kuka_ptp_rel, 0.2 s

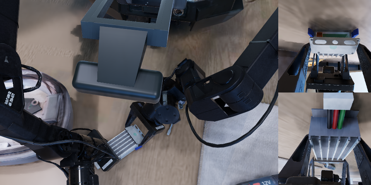R joints 31 119 -106 19 -10 57, 292 -78 25, -28 27 -92, -69 -72 0, 57. L joints -41 139 -63 -85 16 -137, 225 -12 35, 43 -41 -80, 70 71 0, 64. Camera 518 42 758, -51 -8 -86, -16 99 0

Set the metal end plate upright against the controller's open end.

R: GRIP(16.3)
L: PTP_REL {A1 0.04, A2 0.10, A3 -1.15, A4 1.11, A5 -0.03, A6 -0.01}
L: GRIP(61.0)
